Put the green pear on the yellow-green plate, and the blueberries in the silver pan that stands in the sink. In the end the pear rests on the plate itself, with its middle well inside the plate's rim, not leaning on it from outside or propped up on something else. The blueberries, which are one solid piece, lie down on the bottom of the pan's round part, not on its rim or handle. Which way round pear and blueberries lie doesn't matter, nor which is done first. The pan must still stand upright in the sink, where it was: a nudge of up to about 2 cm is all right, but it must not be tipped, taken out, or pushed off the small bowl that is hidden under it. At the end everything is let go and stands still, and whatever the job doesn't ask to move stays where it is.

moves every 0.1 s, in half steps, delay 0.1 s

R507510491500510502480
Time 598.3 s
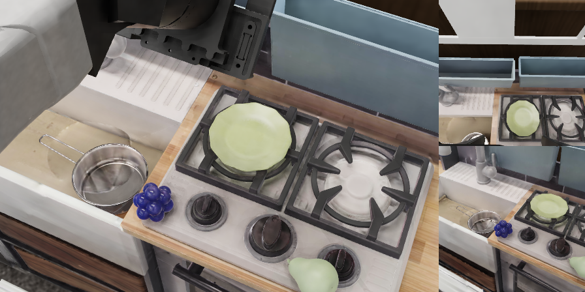C557 R498597341531573562590499457075

R512518479498520502480
R521534464498534504493
R526550452495544508508
R531562442491550509500
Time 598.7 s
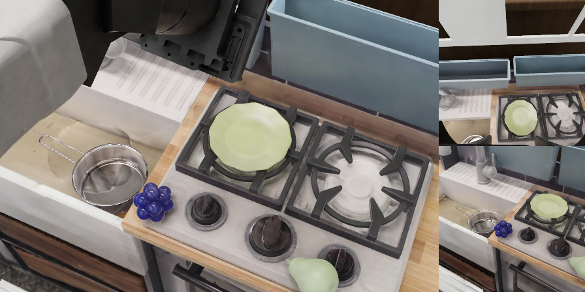C557 R499598339535572560587500450056

R537562443491554509500
R537562443493556507500
R535560441495556508500
R535558439495556508500
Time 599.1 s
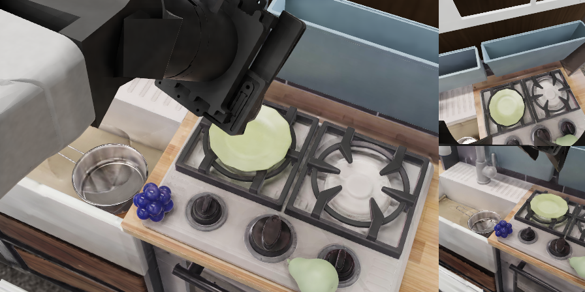C557 R503606332545575548572501431055

R535556441495556508500
R535556441495556508500
R531558440495556508500
R531560438493556507500
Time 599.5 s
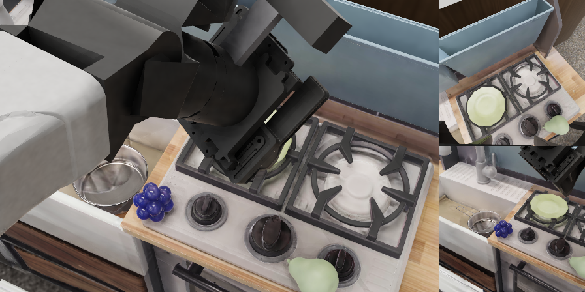C557 R508612323553578533551502414055

R529562438493556507500
R529564438493556507500
R527566440491552509500
R520556453491540509500
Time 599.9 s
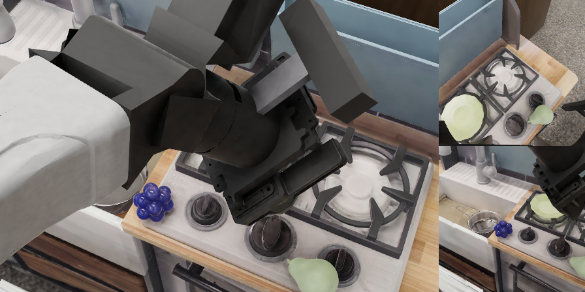C557 R513618315558579518527502404055

R515550459491536507500
R511546463493530507500
R509548463491530507500
R507546462491526507500
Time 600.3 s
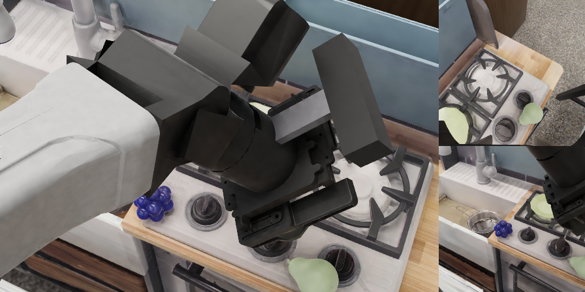C557 R516622311559581508511502401055

R505542468491520507500
R502540470491518507500
R502538472491518507500
R500540472491518507500
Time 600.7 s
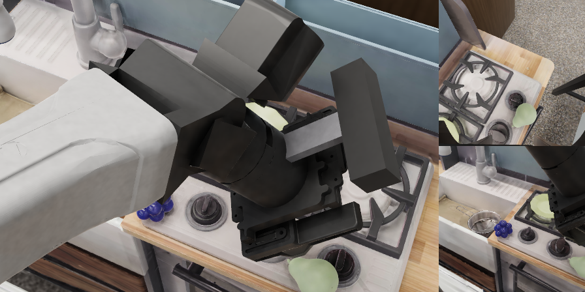C557 R518625308558581502502501400055

R500540470491518507500
R498536472492514505500
R498532476492510505500
R496528480492506505500
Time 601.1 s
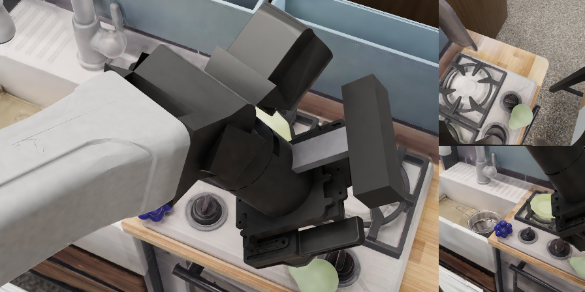C557 R519627307557582498496501400055

R495526482492506505500
R495526484492506505500
R495526484492504505500
R495524486494504506500
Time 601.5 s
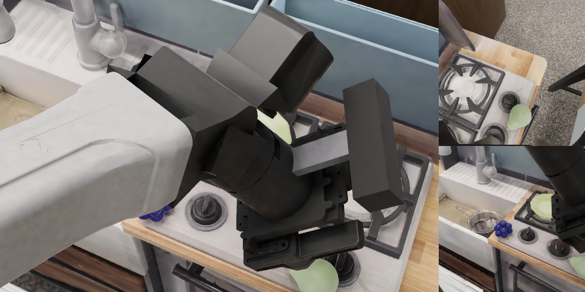C557 R519628306557582497494500400055

R495514490
R498504496
hold
hold
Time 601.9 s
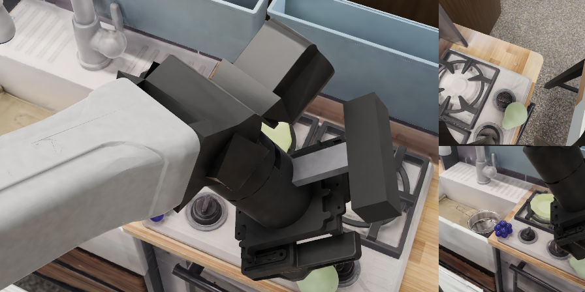C557 R518630304556583494493498400055

R510524495500506500500
R521544494500512500500
R521544494500512500500
R522540500502508498500
R525526508504504494500
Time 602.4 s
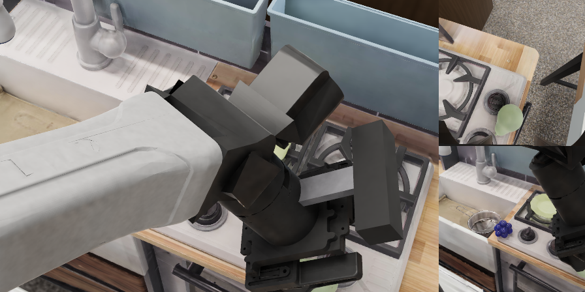C557 R520637302553584489488495401055

R529526508506502494500
R523520508504502496500
R519516508504500496500
R517512509504496496500
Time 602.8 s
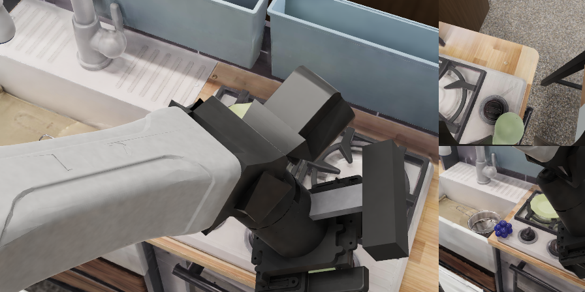C557 R523641302553584488485496401055

R515514507504496496500
R513516507
R511516509
R511516509
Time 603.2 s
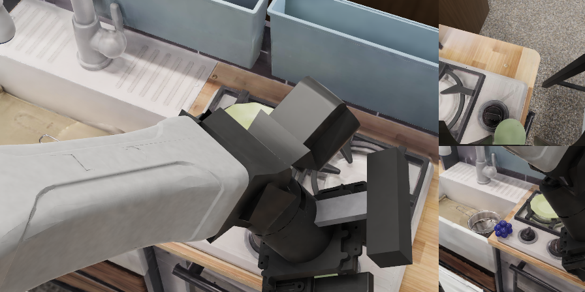C557 R524644302555583488484497401055

R509512509
R507506509
R505502510502494500500
R501500508502494500500
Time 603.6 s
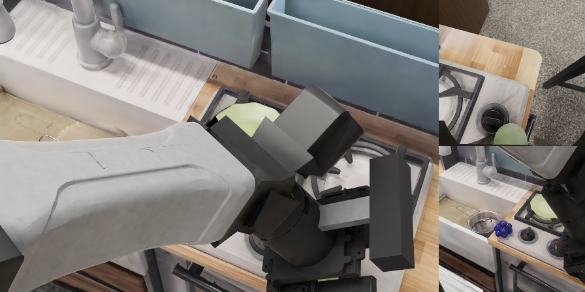C557 R526645301555583488484497401055

R501500508
R501500508
R500500506
R500500506
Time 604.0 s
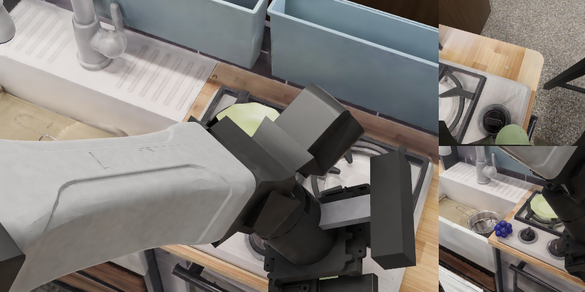C557 R526645302555583489485497401055

hold
hold
R500500500500500500495
R500500500500500500495
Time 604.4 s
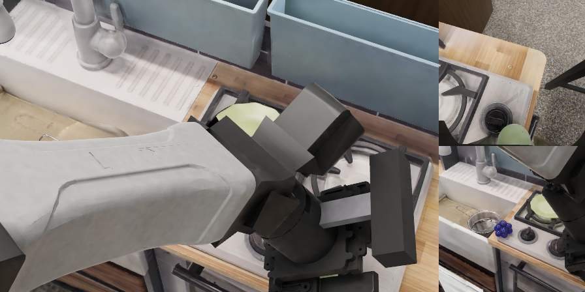C557 R526645303555583490486497401053

R500500500500500500489
R500500500500500500489
R500500500500500500489
R500500500500500500489
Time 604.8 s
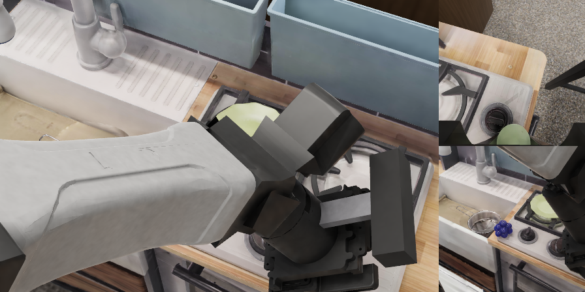C557 R526645303555583490486498401040

R500500500500500500495
R500500500500500500489
R500500500500500500495
R500500500500500500495
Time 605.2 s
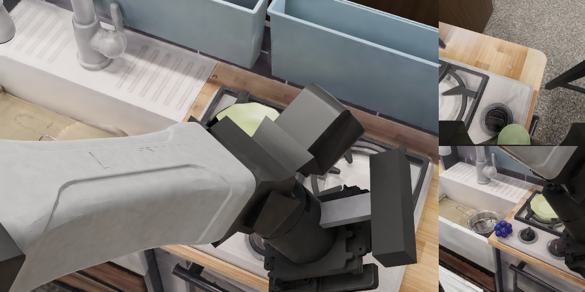C557 R526645303555583490486498401037

R500500500500500500495
R500500500500500500505
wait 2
R498470504
R497440508
R492422525500482500500
R489414543502468498500
